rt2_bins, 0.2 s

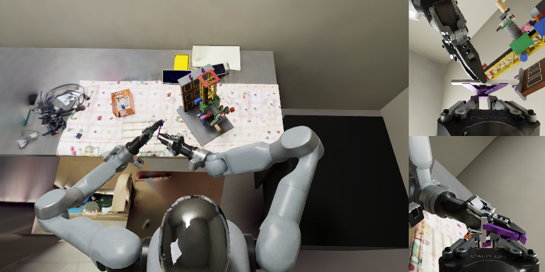R 485 172 197, 53 84 -10, 62 -31 72, 20. L 530 163 242, 45 -74 50, 77 3 -64, 16. Camera -1 -19 1221, 43 -1 -90, -2 -100 0

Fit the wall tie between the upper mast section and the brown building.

0 129 129 128 128 128 128 207 128 128 128 128 128 128 255
